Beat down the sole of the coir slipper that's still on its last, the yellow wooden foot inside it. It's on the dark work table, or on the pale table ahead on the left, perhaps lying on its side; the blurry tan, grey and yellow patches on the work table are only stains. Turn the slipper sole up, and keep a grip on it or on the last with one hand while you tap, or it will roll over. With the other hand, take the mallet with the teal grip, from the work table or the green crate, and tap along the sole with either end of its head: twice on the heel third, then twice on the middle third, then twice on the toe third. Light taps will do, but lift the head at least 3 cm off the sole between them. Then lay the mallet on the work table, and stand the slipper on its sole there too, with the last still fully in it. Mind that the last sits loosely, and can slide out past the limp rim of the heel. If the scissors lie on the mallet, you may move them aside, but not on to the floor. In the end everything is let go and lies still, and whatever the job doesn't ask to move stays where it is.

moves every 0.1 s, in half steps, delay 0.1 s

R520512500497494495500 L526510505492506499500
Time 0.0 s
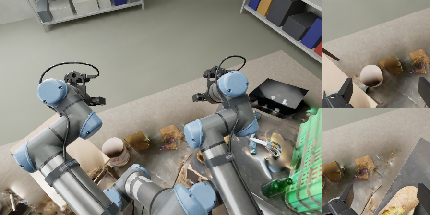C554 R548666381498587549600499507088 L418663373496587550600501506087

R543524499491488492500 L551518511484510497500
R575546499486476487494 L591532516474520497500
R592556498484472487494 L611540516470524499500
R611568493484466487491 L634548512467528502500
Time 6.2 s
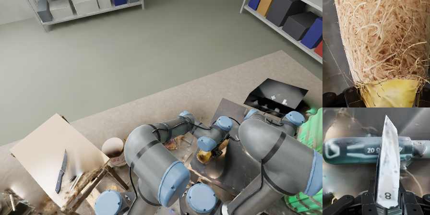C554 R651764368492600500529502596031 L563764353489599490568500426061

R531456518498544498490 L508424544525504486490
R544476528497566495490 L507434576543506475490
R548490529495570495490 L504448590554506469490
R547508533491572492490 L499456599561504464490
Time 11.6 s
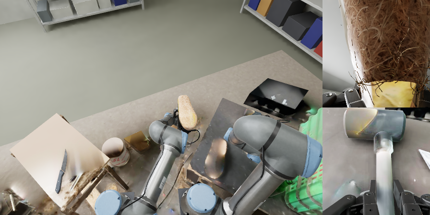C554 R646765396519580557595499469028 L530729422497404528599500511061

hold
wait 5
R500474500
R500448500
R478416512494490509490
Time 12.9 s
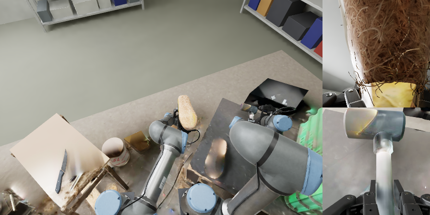C554 R635748399497587549598513484028 L530729422497404528599500511061

R368418523477456559490
R369408517479458561490
R373404518479458563490
R376410521476458565490
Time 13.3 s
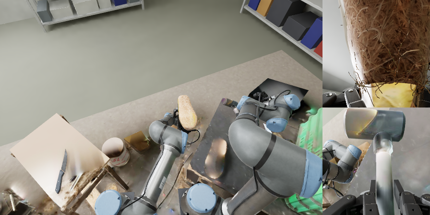C554 R610734403452583528587548506028 L530729422497404528599500511061

R378416523474458565490
R377428527475458563490
R375432527475456561490
R370438526475456561490
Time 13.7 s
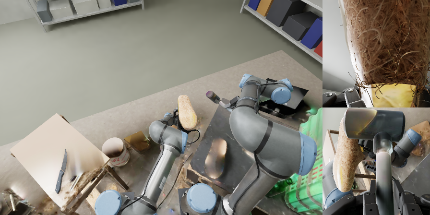C554 R588719407419558498557581515028 L530729422497404528599500511061

R366436523473456560490
R373438520472462554490
R383440518475468550490
R402456517479476541490
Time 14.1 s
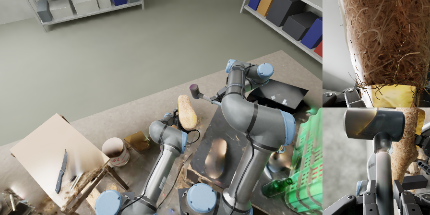C554 R564707411408522467520597510028 L530729422497404528599500511061

R414470517479480537490
R449504511486490520490
R477528506494496509490
R498528500
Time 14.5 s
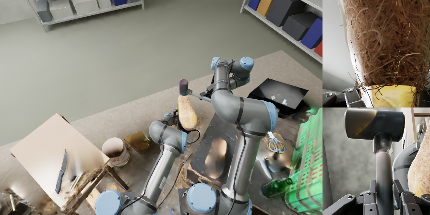C554 R550703414410500456500600500028 L530729422497404528599500511061

R500512500
hold
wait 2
R500536502500502500490
R498574502500504500490
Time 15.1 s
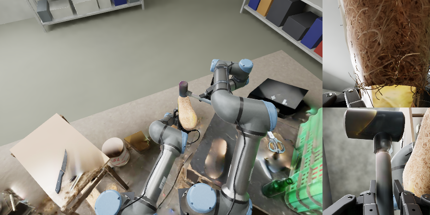C554 R550707414410500456500600500028 L530729422497404528599500511061

R500586502
R500572500
R502476500
R500396500
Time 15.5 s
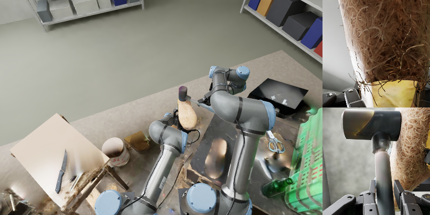C554 R550719414409500458500600500028 L530729422497404528599500511061

R500432500
R500530500500500500473
R502590500500500500473
R502576500500500500473
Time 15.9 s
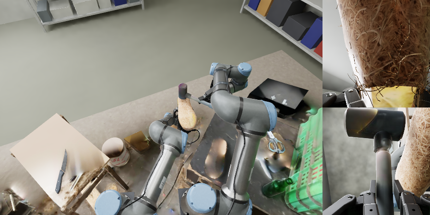C554 R550714414409500458500600500028 L530729422497404528599500511061

R500478500
R500394500 L503498496
R506378456 L503496496
R511428413 L502498498
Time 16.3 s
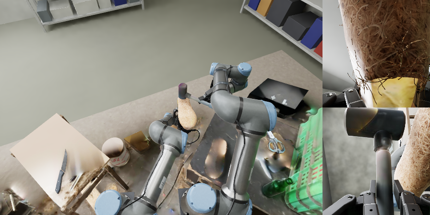C554 R550709413409500458500600500028 L530729422497404528599500511061

R516480387
R514492399
R508538441 L502504498
R505574474 L502504498
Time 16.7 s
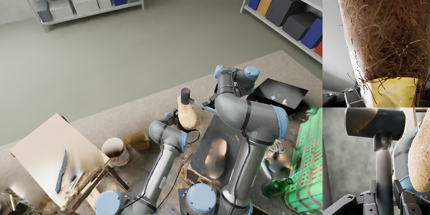C554 R552704395410500457500600500028 L530728422497404527599500511061

R500588500 L502504498
R500574500 L502504498
R500478500
R502396502
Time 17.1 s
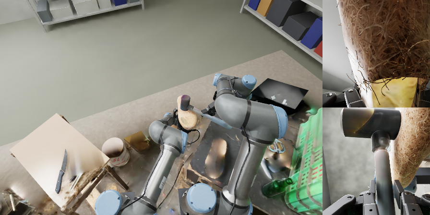C554 R552716394410500457500600500028 L530729422497404528599500511061

R500432500
R500530500
R500590500
R500574500
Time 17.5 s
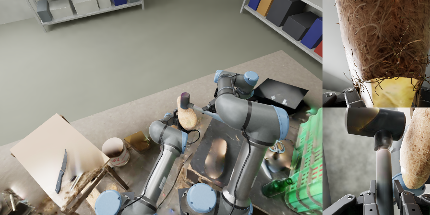C554 R552712394410500457500600500028 L530729422497404528599500511061

R500478500
R500394500
R506380456
R512430411500500500473
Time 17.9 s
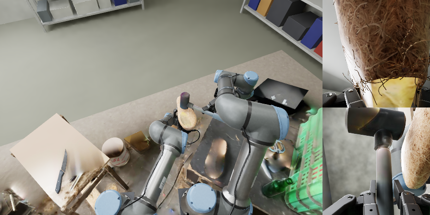C554 R552706393409500458500600500027 L530729422497404528599500511061

R516482385500500500473
R514494397500500500473
R509502439
R503500474
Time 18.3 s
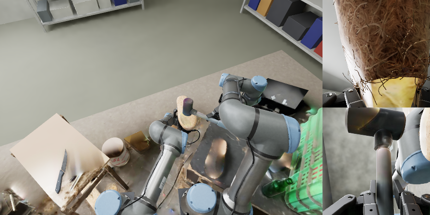C554 R555701375410500457500600500027 L530729422497404528599500511061

hold
hold
R507532497513502494490
R513566494526504488490
R511580494522502492490
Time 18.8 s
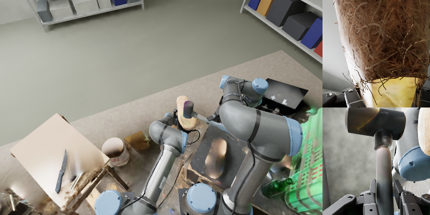C554 R555705374409503458502600504027 L530729422497404528599500511061

R505568497509500495490
R500476498
R500396500
R500432500
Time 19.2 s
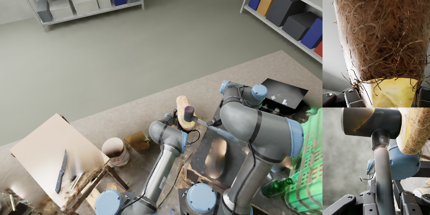C554 R556710373409509459505599511028 L530729422497404528599500511061

R500534500
R500592500
R500576500
R500478502
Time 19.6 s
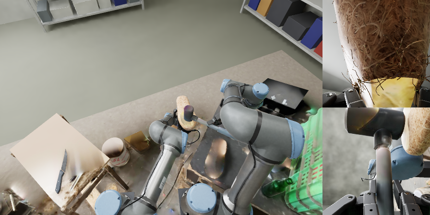C554 R556712373409509459505599511028 L530729422497404528599500511061

R500392502
R500390502
R500454500
hold
